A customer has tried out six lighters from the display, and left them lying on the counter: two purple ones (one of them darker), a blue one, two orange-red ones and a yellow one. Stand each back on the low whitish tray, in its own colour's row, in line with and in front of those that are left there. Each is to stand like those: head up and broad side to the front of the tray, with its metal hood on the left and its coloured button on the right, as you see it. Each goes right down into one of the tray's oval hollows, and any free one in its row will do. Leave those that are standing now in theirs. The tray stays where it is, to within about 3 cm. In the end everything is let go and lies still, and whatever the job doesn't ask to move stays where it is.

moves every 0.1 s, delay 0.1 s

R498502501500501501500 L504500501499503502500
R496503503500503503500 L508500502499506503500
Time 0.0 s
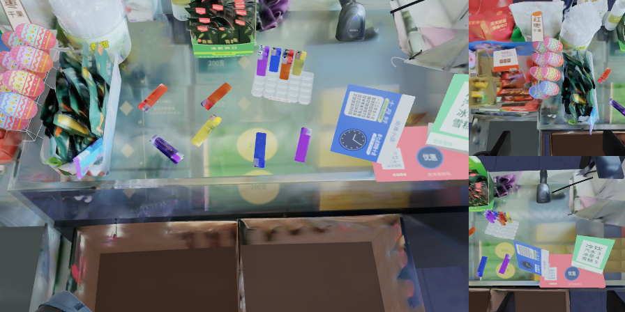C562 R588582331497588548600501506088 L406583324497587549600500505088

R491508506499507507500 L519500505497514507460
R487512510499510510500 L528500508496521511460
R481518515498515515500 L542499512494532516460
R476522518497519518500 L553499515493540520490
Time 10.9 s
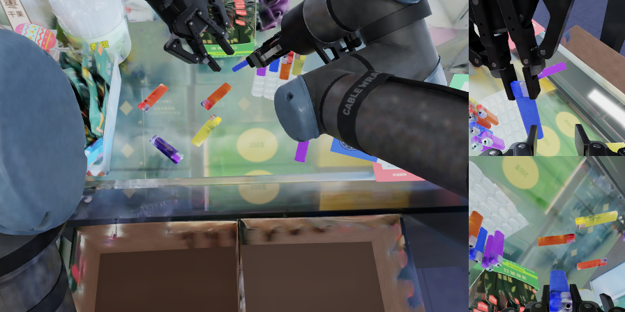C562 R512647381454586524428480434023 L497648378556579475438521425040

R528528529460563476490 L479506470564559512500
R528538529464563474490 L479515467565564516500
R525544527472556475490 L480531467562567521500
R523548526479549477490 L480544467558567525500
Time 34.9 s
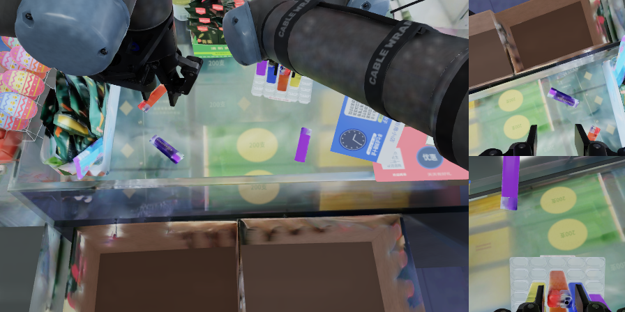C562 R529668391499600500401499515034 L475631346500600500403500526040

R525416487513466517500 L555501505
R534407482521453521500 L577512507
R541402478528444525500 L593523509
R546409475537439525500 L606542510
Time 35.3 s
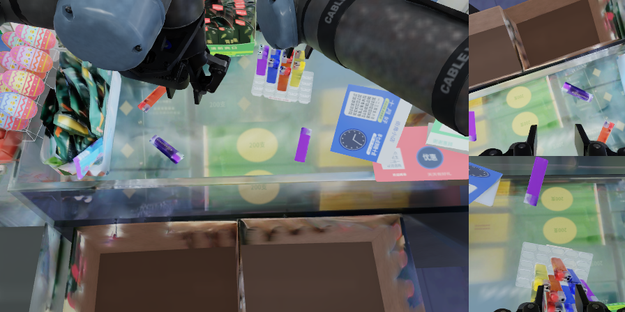C562 R535648388482598509403484484034 L489632348500600500403500526040

R549417474543437524500 L614558511
R547438474547441521500 L615572510
R545456475548446518500 L613582509
R538473478543456514500 L599585508
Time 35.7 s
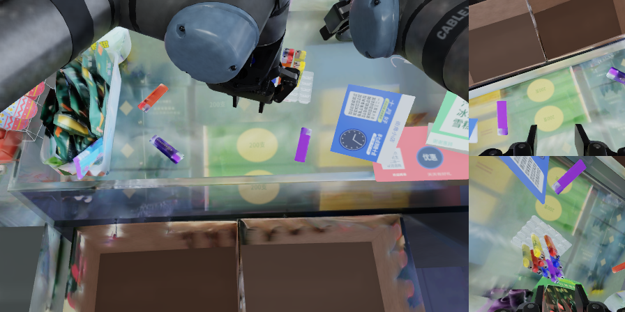C562 R546631382454585524429480433034 L515646351500600500403500526040

R531484482537466510500 L587585506
R522490487526478506500 L563575504
R514494492517487504500 L543565502
R508496495509493502500 L525545501
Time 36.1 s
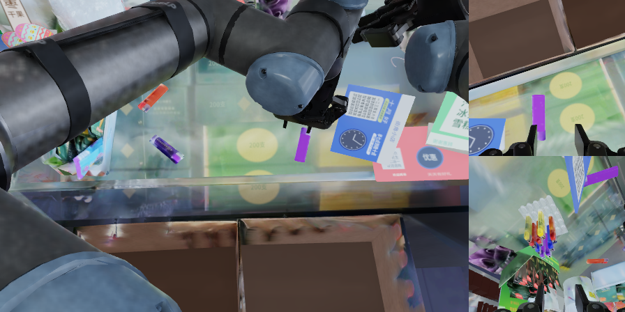C562 R553627378439573532451497413034 L535665353500600500403500526040

R504497497505496501500 L514529500
R502498499 L507516500
R501498499 L504508500
L502503500
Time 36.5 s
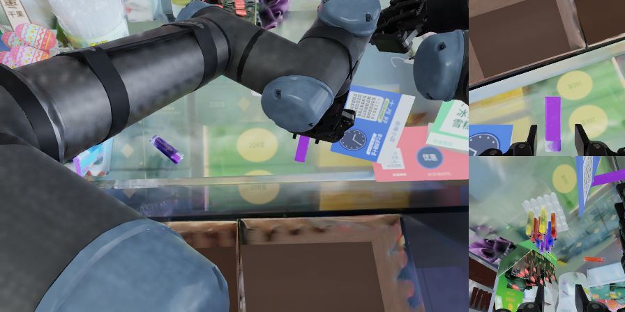C562 R554627378437571533454500411034 L538672353500600500403500526040

L500500499
L499498500
L499497500
L499497500
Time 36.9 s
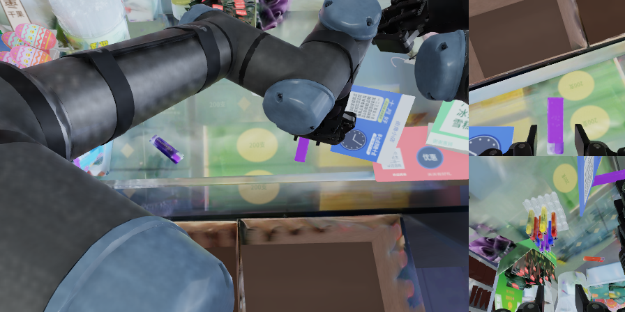C562 R554626378437571533454500411034 L538673353500600500403500526040

L499497500
L499497500
L499498500
hold
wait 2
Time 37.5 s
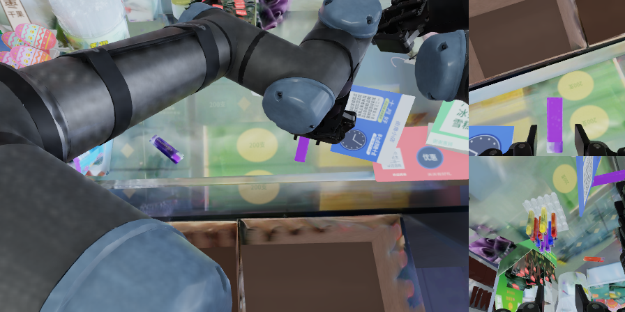C562 R554627377437571533454500411034 L538672353500600500403500526040

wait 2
L500507500
L500512500
L500523501
L500533501
L500537501
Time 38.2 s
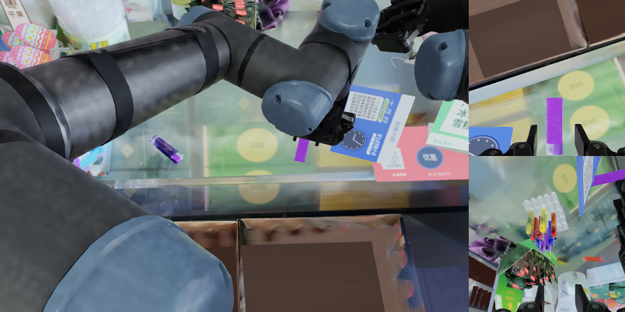C562 R554627378437571533454500411034 L538675353500600500403500526040

L500539500
L500532500
L500525500
L500517500
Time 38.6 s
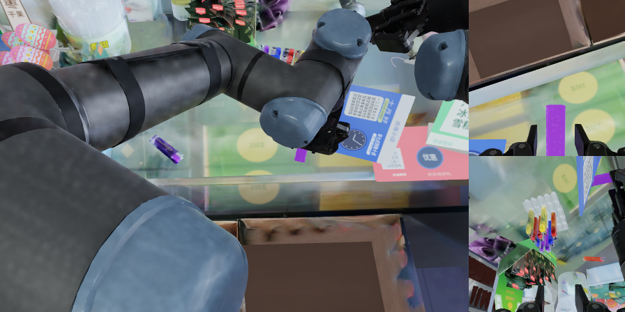C562 R554627378437571533454500411034 L538684353500600500403500526040

L500511500
L500507500
L500505499
L500503499
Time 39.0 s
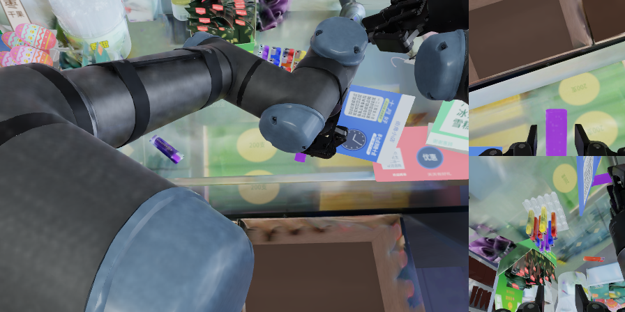C562 R554627378437571533454500411034 L538686353500600500403500526040

hold
hold
hold
hold
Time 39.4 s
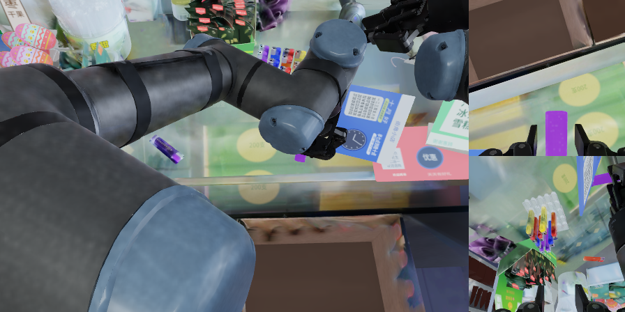C562 R554627378437571533454500411034 L538687353500600500403500526040

hold
L500499500500500500460
L500499500500500500460
L500499500500500500460
hold
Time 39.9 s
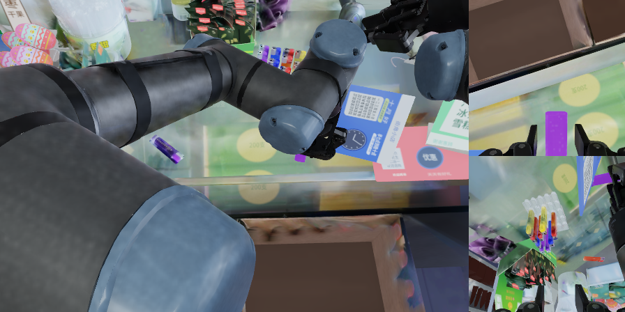C562 R554627378437571533454500411034 L538687353500600500403500526028

L500499500500500500473
L500499501500500500480
R500500500500500500507 L500490501500501499480
R500500500500500500507 L500482501500501499480
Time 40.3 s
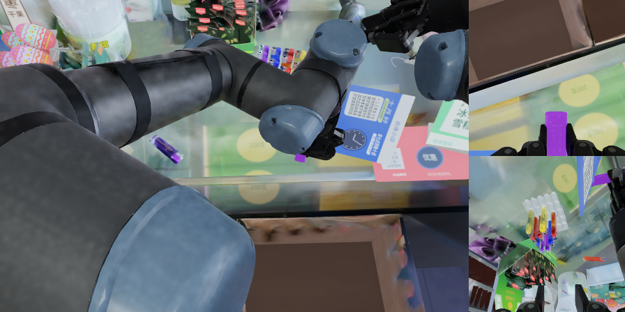C562 R554627378437571533454500411034 L538687353500600500403500526021

R500500500500500500507 L495463505499509496490
R500500500500500500507 L490447509497516493490
L480432517496530487490
L472422523495542482490
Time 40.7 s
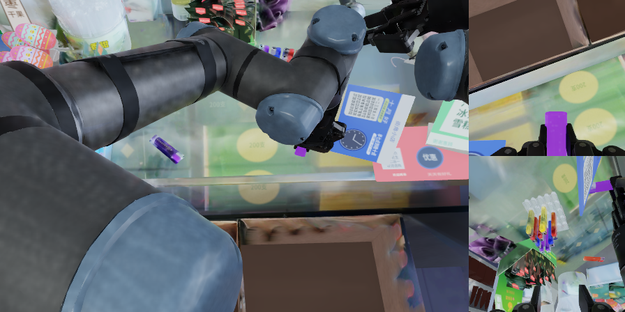C562 R554627378437571533454500411041 L537679354502600498405503532021

R492503499 L462423530497555475490
R484505499 L455427535498565469490
R465512497 L450444539503572463490
R448518495 L447460541506575459490
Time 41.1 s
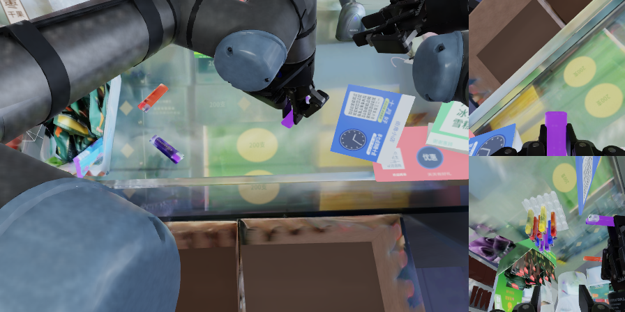C562 R552627377437571533454500411041 L528660361520597489432522570021

R454516495 L456473535507562464490
R442520494 L453482537512564459490
R432523492 L450488540516566455490
R423526492 L450494540519563453490
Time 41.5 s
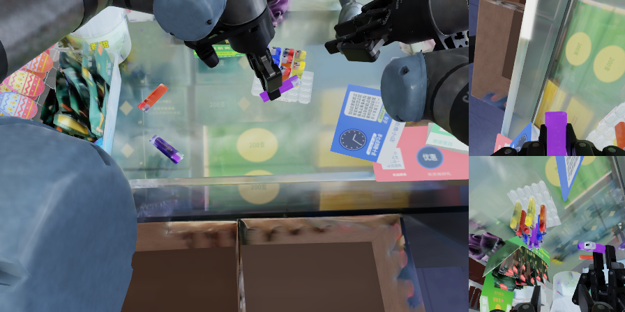C562 R539632376437571533454500411041 L518654368538590479480530593021

R417527491 L450496540522560452490
R426524492 L455498536521552456490
R436521492 L461498532520544461490
R456515494 L470499524516532470490
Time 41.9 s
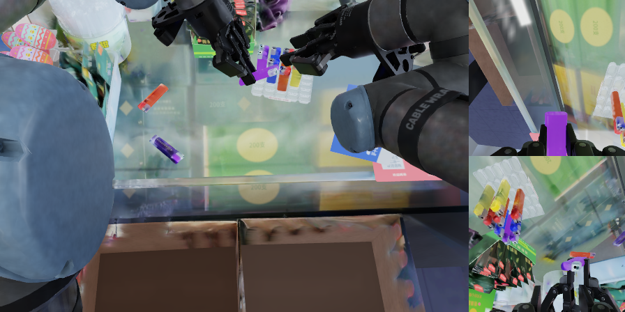C562 R521638374437571533454500411041 L508653375555578470528516595021

R472509496 L480500517511521479490
R485505498 L488500510506511488490
R492503499 L494501506503505494490
R496502499 L497501503501502497490
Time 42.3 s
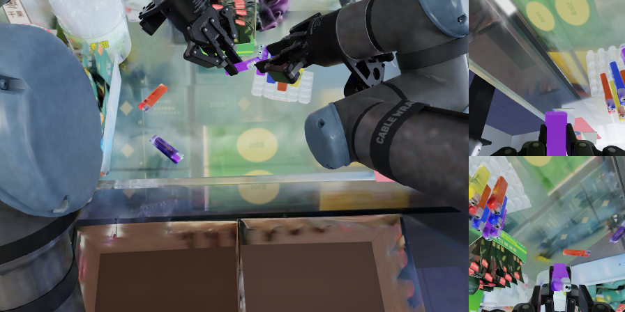C562 R515640373437571533454500411041 L504653379562571467546501589021

R498501499 L498502502
L499502501
hold
hold
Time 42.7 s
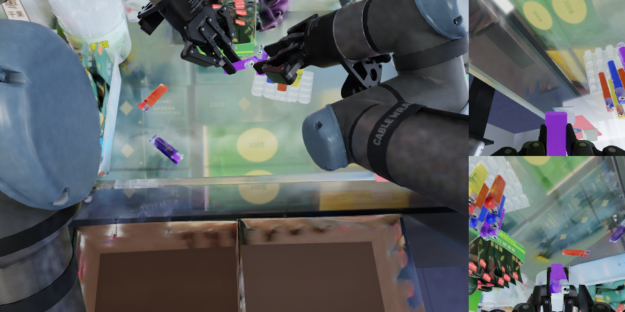C562 R514640373437571533454500411041 L503653379563571467547500588021

hold
hold
hold
R497502502
R494505503
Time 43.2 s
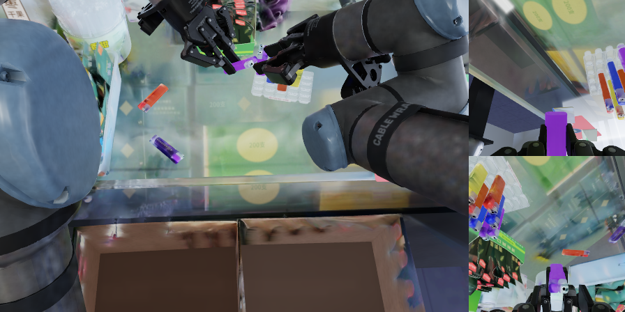C562 R514640373437571533454500411041 L503653379563571467546500589021

R489511506
R484515509
R483516509
R484516509
